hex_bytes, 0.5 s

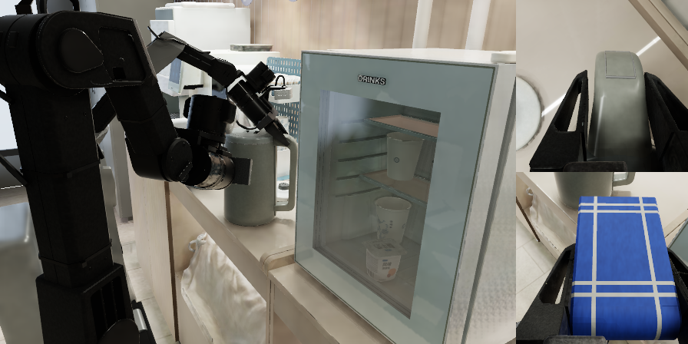R -47 249 701, 22 38 90, 97 0 -24, 52. L 77 270 1017, 70 70 -14, -19 -1 -98, 35. Camera 494, 0 33 94, 100 -1 0

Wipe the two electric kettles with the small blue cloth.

9C18CACF061F7918C3E1B7C86557CDB9480847BFFF
